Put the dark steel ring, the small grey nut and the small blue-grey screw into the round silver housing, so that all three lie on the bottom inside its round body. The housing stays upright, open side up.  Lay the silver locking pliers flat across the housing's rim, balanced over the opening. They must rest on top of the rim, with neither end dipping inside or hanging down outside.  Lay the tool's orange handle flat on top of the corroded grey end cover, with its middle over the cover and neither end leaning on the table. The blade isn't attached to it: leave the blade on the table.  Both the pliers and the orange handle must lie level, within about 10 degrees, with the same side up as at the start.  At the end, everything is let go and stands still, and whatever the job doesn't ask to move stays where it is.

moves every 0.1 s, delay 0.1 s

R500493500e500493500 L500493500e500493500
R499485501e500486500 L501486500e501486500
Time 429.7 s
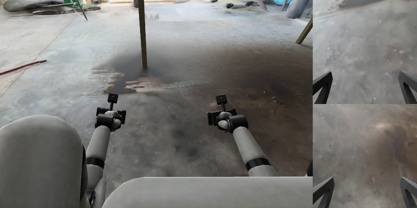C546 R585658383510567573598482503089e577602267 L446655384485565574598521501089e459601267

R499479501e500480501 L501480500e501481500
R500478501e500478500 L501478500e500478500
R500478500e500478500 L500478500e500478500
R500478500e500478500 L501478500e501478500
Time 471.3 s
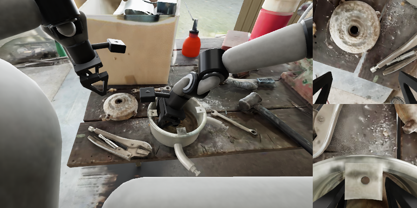C546 R504605331454589495489500599049e584507294 L460575343513599506547499412089e417517267

R502501498
R502501499
R502501499
R502500499
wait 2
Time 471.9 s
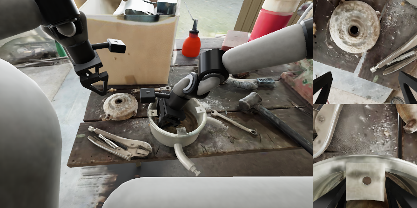C546 R505605330455589494489501599049e585506293 L460575343513599506547499412089e417517267

hold
R505488500
R509476501
R519461503
R525452505
R531456509502495499500 L502502493501505500500
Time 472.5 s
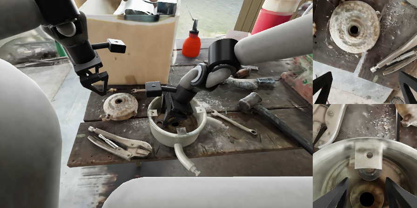C546 R513595331456590493489502599049e588501287 L460575343513599506547499412089e417516266

R533463511504489497500 L504505486501511500500e500485484
R536476511505483495496 L508509475499518500500e500480475
R539483514505480494500e514498486 L508508470500522500500
R544492513504479493493e515504491 L507504471502524501500
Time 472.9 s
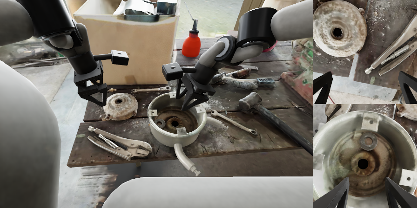C546 R527585335464593489466498594046e594496278 L463579334515599503525499403089e417512259

R543495514504479495500 L506510469501523501500
R545497514504479494494 L506512468500523500500
R545497514504479494500 L507513467499523500500
R542498513505479494494 L508514470500523500500
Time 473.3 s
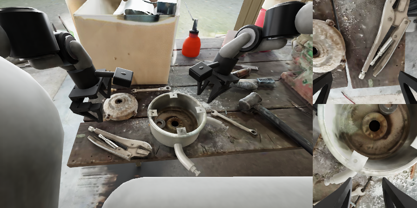C546 R545584341476596485438497578038e598498277 L466583322515599499491501400089e417507249

R541500513504479494500 L511515471500524500500
R537504511504478494494 L515518475499516500500
R533508511504478494500 L518516481500508500500
R528518508503483495500 L518510492503504500500
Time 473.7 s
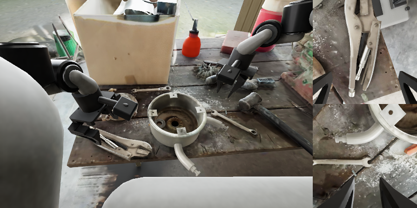C546 R562587345490599486417499555031e599502279 L471592311515599493468498405089e418506245

R526524509503487496500 L515508495
R516530506501493499500 L509501500
R509532506e506521512 L505498500
R501526503e505517509 L502496502
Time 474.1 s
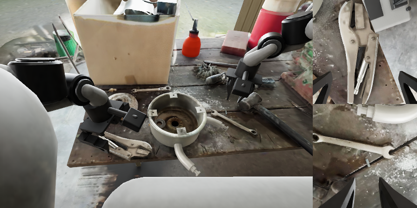C546 R571598348496599488411502545031e600508283 L474595309515599494467499405089e418508246

R499519501 L502497501
R499508501 L502497501
R499500502 L502497502e504495500
R498498502 L502497501e504495500
